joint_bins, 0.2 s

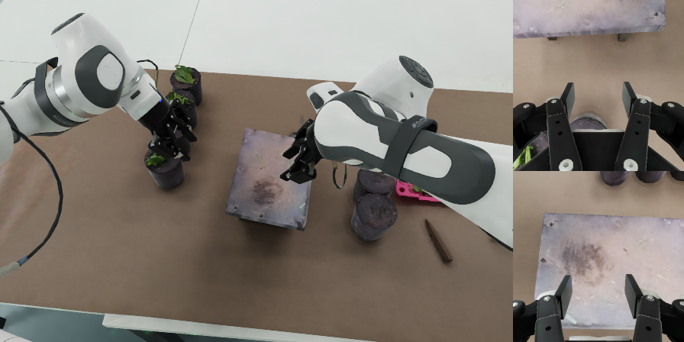R joints 4 -5 28 -126 40 135 -78, 448 -15 191, 3 52 -85, 100 -6 0, 56. L joints -17 -7 2 -126 -32 117 99, 483 214 184, -7 -47 -88, -100 9 3, 56. Camera -10 5 864, 54 6 -84, 9 -100 -1

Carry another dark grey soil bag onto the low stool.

127 119 122 120 132 124 121 163 125 128 124 129 128 130 122 162
